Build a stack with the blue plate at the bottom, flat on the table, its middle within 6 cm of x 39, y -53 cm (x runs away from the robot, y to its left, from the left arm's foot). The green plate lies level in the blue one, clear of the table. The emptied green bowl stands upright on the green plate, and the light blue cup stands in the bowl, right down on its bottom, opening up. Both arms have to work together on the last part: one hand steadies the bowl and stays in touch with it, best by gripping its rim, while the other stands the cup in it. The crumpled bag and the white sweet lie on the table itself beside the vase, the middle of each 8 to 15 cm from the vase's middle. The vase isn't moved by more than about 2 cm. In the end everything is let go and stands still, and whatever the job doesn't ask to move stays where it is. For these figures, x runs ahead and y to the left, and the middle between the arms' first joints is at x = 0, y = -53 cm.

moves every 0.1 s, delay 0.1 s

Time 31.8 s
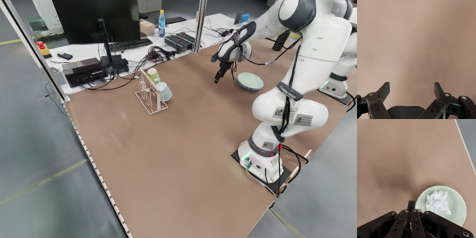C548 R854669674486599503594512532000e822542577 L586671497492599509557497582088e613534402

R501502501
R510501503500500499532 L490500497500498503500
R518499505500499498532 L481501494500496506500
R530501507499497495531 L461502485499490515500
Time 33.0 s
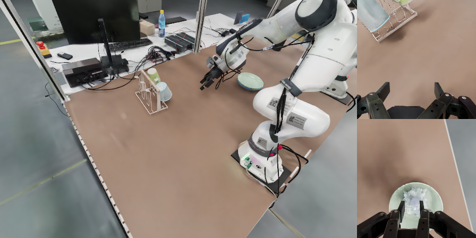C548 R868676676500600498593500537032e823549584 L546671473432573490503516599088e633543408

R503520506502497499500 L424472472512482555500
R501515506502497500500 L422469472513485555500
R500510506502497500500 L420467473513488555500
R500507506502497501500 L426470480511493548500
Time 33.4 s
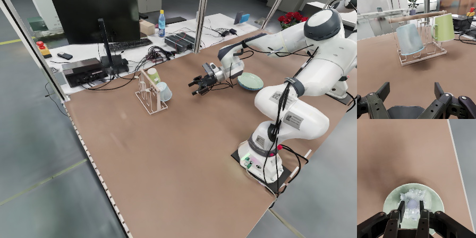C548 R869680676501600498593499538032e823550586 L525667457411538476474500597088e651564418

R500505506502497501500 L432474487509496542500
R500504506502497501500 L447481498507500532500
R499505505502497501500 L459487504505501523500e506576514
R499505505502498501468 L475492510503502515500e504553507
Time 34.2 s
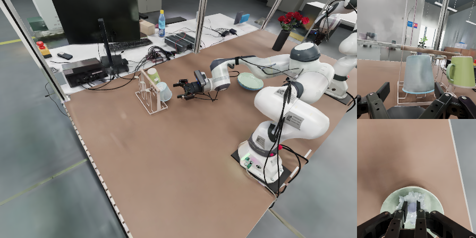C548 R869682677502600500591499540020e823552587 L506661450404504471471483594088e657594426

R499499500500501501480 L498496512502503504500
L498497510501503503500
L498498507500502503500
L498498504500502503500
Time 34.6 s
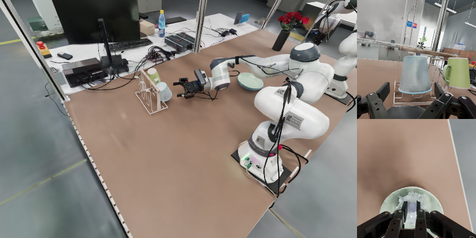C548 R869681677501600500592499540020e824552587 L506661452404503472472481594088e657595426

L499499502
hold
hold
hold
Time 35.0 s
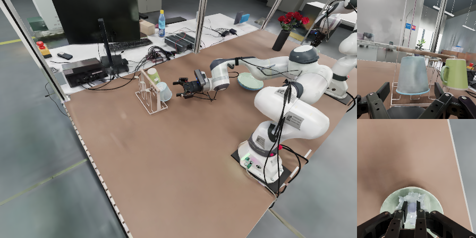C548 R869681677501600500592499540020e824552587 L505660453404501473474480594088e658598426

hold
hold
hold
L500500498
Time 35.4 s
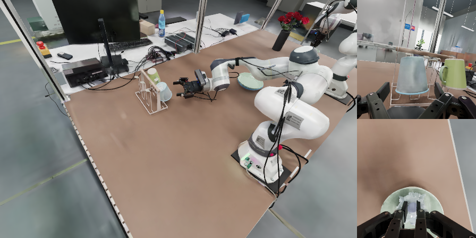C548 R869681677501600500592499540020e824552587 L505660453404500474474480595088e658598426

L500501498
L500501498
L500501498
L500501497
L500501497
L500500498
hold
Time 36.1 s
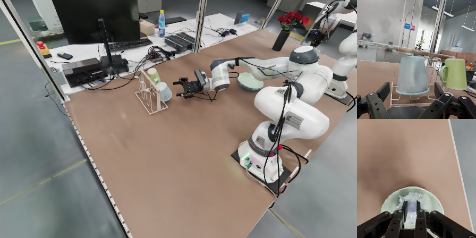C548 R869681677501600500592499540020e824551587 L505660453404501474474480595088e658598426

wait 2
R500488500
R500476500
R500462500
R499452498500499500490
R487458496501494503490
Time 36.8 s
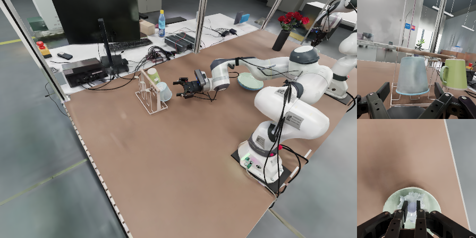C548 R869675679499600500592501539020e824550585 L505660453404501474474480594088e658598426

R475468495502489505490
R453486494504477512490
R435500494507468518490
R426509493511461524490
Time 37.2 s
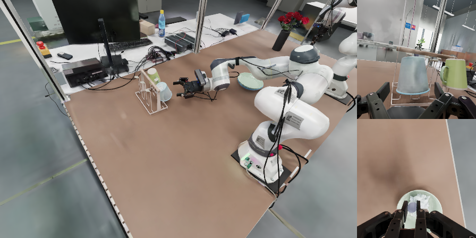C548 R858668680488599503584508554020e825546582 L505660453404501474474480594088e658597426

R425512491514458526490
R428512491518457526490
R429512492520457526490
R431518493522460524490
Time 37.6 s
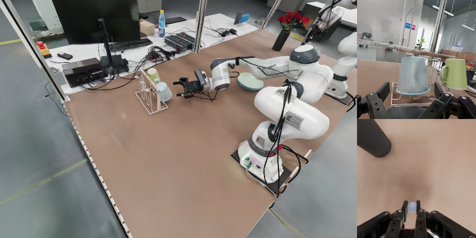C548 R834671680458590507549517585020e829547581 L505660453404501474474480594088e658597426

R433524494522464522490
R445531495519472517490
R456534496516478513490
R470531497510486508490
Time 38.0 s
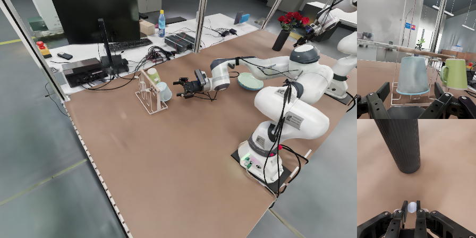C548 R816678679438578507517506598020e833550584 L505660452404501474474480594088e658597426

R479526500507492504490
R485521503504496501490
R487518505504498500490
R491513505503499499490
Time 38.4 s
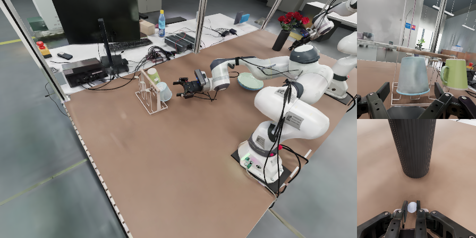C548 R809684678434575505511503599020e834554587 L505660452404501473474480594088e658597426

R495511504503499499490
R498508503503499498490
R500507503503499498490
R500507503503499498518
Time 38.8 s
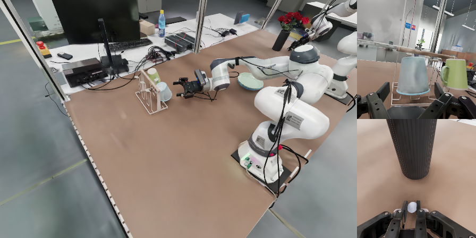C548 R808685678434575506511502599020e834555588 L505660452404501473474480594088e658597426

R499507502502499499518
R499506501502499499518
R499505500501499499512
R499503500
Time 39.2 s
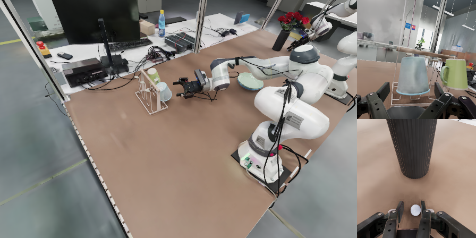C548 R808686679434575507511500599038e834556588 L505660452404501473474480594088e658597426

hold
hold
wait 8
R508492499
R515484498
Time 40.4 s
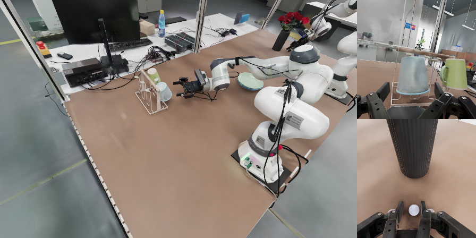C548 R808686679435576507510500599038e834556588 L505660453404501474474480594088e658597426

R526473496502499503484
R534464492505497505484
R550462485513493513484
R561465479520491520500
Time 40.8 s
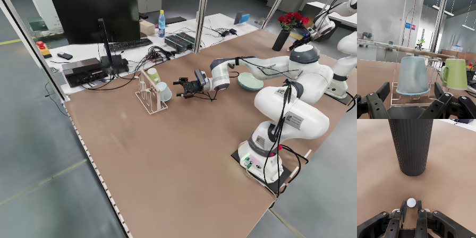C548 R817680680432573509508495600022e839555585 L505660453404501474474480594088e658597426

R571469473521494523500
R577474469518498523500
R576476469511501518500
R572477470505503513500e544510477
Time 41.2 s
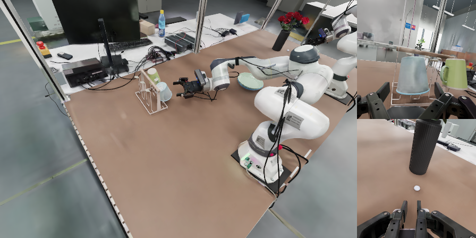C548 R841670669418554519507477597022e852554578 L505660453404501473474480594088e658597426

R568477470501502507500e535507478
R566476468500499503500
R558481468499497501500
R552486470498496500500
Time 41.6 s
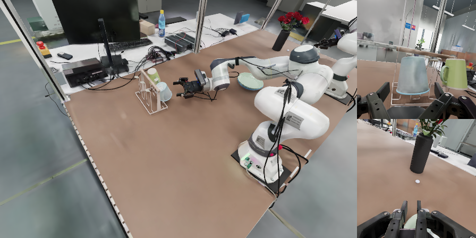C548 R863662661416548525514474596022e862555571 L505660453404501473474480594088e658597426

R535497477498496500500
R522506483497496500500
R509510489497496500500e513512497
R502511491497495500500e511510498
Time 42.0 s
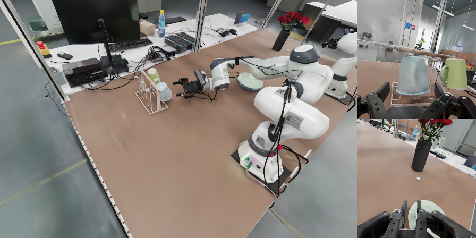C548 R873660657416548525514474596022e866556568 L505660453404501473474480594088e658597426

R500508493497496500500
R501506494497497500500
R502505494497497499500
R502505494497497499500
